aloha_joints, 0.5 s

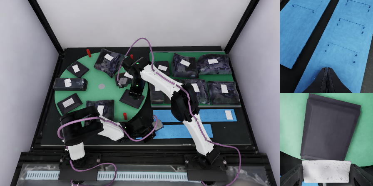R joints 44 134 125 -76 -5 -34, 336 36 102, 2 12 -99, 98 -20 -1, 56. L joints -67 104 35 26 -1 0, 161 -69 16, 30 -67 -68, -92 -40 -1, 0. Camera -166 -7 965, 51 2 -86, 2 -100 -2
[-1.166, 1.822, 0.617, 0.457, -0.014, 0.006, 0.00, 0.763, 2.334, 2.183, -1.320, -0.086, -0.599, 0.64]

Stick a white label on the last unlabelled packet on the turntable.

[-1.170, 1.825, 0.618, 0.412, -0.017, 0.003, 0.00, 0.786, 2.409, 2.191, -1.233, -0.079, -0.554, 0.58]
